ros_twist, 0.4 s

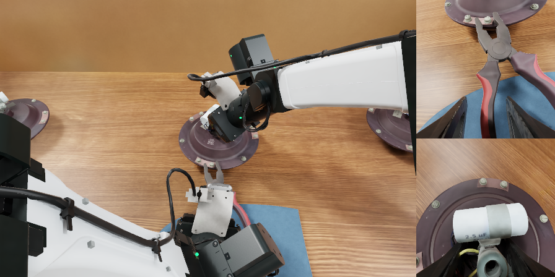R 442 -6 87, 43 43 -79, 74 -67 3, 39. L 246 15 41, 82 4 -57, -4 -99 -13, 40. Camera 1 -1 531, 67 3 -74, 3 -100 -1

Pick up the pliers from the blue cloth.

right_twist: {linear: {x: 0.007, y: 0.000, z: -0.002}, angular: {x: 0.00, y: -0.01, z: -0.02}}
right_gripper: {position: 0.028}
left_twist: {linear: {x: 0.003, y: -0.006, z: 0.075}, angular: {x: -0.01, y: 0.02, z: 0.04}}
left_gripper: {position: 0.048}
